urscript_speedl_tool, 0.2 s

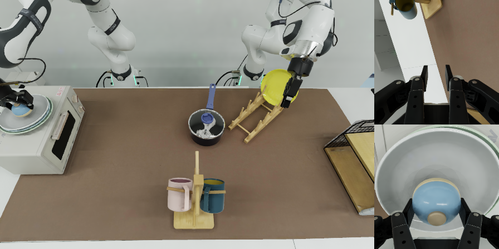R -628 629 530, -2 98 22, -99 0 -12, 64. L 365 577 510, -30 67 -68, 27 74 61, 30. Camera 889, 1 81 59, 100 -1 0

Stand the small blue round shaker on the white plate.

speedl(in_tool([0.011, -0.005, 0.043, 0.00, 0.00, 0.00]), a=5) # right
rq_move(184) # right
speedl(in_tool([0.000, 0.000, 0.000, 0.00, 0.00, 0.00]), a=5) # left
rq_move(168) # left
